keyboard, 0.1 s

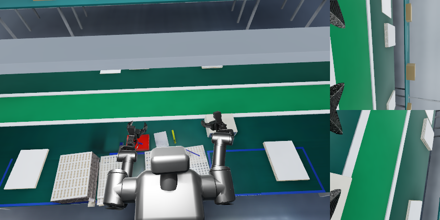R 317 1232 738, -24 58 78, 95 -2 31, 95. L -235 1231 725, 13 23 96, 99 0 -13, 95. Camera 1427, -2 83 56, 100 2 0

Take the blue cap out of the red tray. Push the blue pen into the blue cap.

R> a2 f2 s5 L> a1 f6 s5 k1 q1 x8
